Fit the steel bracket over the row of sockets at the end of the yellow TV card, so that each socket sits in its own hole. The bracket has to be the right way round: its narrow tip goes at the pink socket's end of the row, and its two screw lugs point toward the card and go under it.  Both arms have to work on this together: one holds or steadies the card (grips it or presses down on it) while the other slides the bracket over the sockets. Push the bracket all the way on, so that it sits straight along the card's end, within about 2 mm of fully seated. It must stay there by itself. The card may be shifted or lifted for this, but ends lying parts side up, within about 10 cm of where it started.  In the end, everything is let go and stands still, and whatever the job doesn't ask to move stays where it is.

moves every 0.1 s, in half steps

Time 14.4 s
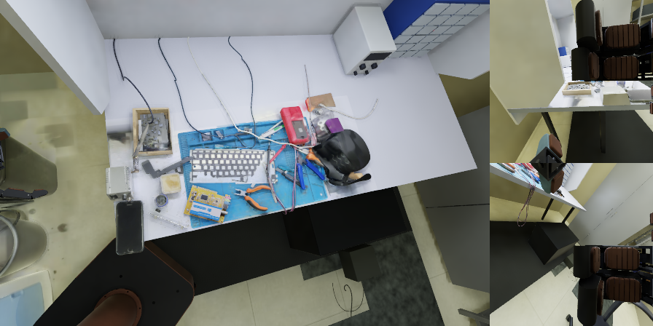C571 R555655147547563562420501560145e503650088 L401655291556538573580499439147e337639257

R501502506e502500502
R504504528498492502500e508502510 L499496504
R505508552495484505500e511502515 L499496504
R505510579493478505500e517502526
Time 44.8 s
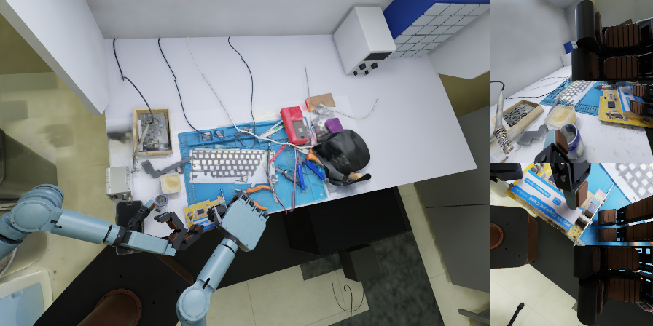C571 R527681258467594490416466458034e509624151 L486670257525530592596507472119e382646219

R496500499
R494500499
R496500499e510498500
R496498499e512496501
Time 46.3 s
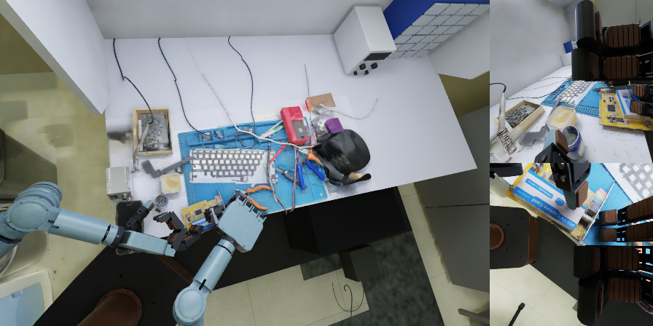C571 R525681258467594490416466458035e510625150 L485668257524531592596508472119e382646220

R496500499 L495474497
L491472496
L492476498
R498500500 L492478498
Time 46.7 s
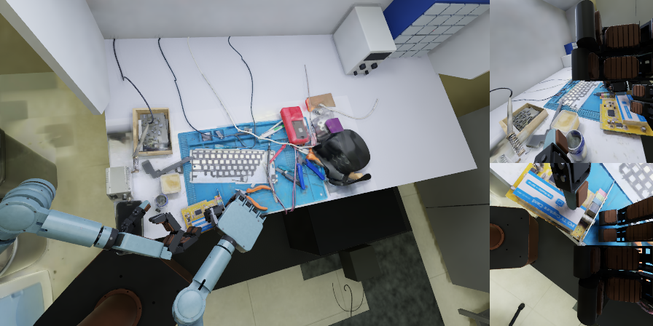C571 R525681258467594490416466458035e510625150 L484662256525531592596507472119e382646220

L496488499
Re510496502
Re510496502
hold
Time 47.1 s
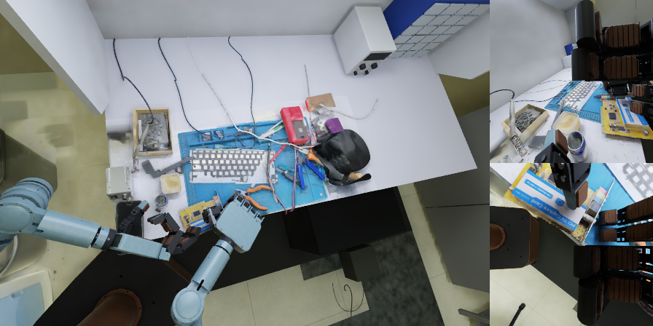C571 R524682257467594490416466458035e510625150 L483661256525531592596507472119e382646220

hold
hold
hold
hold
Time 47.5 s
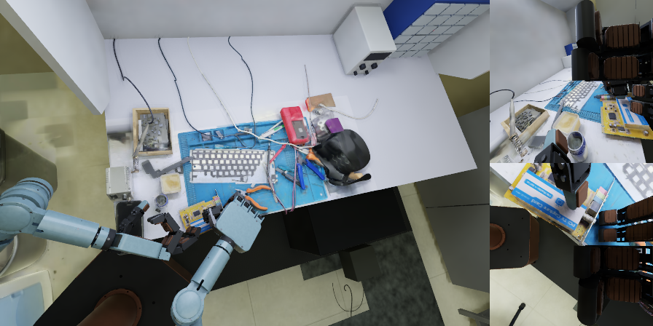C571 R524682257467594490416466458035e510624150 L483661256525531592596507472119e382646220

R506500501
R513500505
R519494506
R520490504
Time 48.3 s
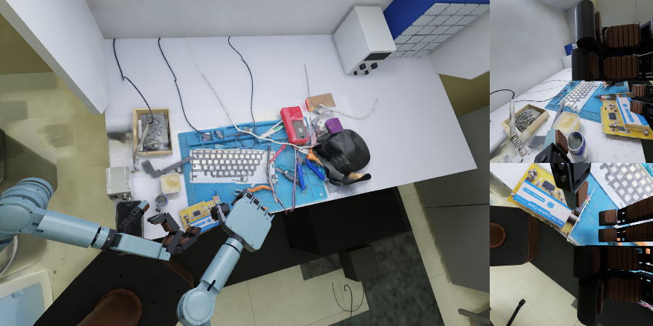C571 R528675259467594489416466458035e515623151 L483661256525531592596507472119e382646220

R503476503
R502492502e512494503
Re510496502
hold
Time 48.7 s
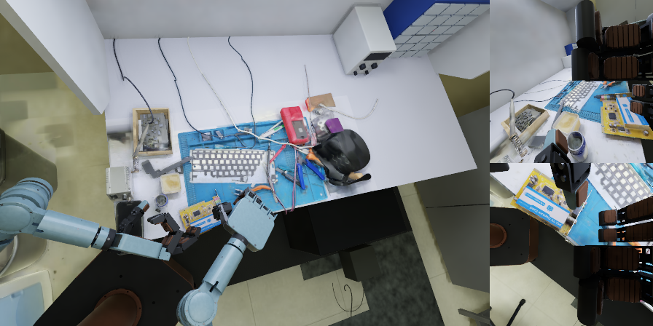C571 R529671259467594490416466458035e517622151 L483661256525531592596507472119e382646220

hold
hold
hold
hold
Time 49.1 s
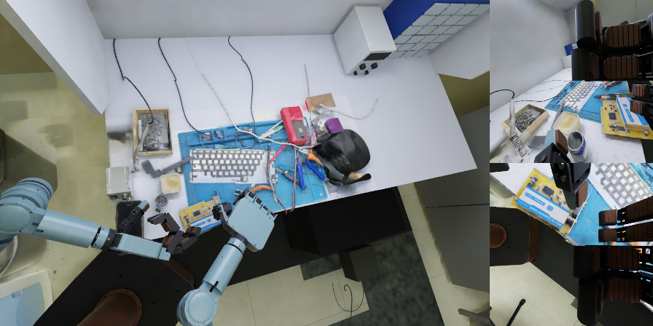C571 R529671259467594490416466458035e517622151 L483661256525531592596507472119e382646220

hold
hold
hold
hold
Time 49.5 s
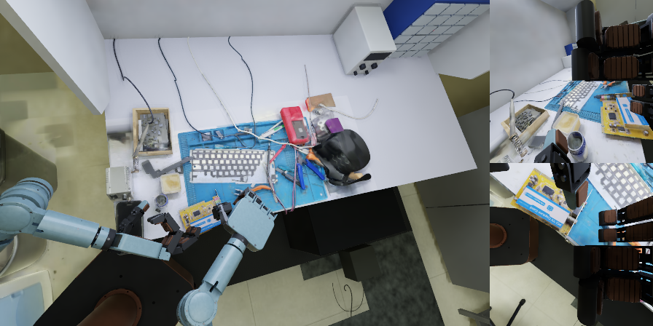C571 R529671259467594490416466458035e518622151 L483661256525531592596507472119e382646220

hold
hold
hold
hold
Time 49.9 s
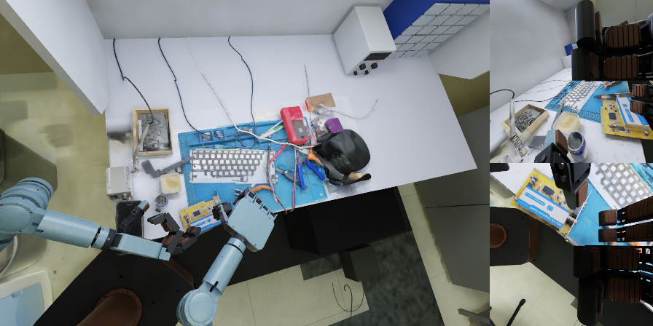C571 R529671259467594490416466458035e518622151 L483661256525531592596507472119e382646220

done
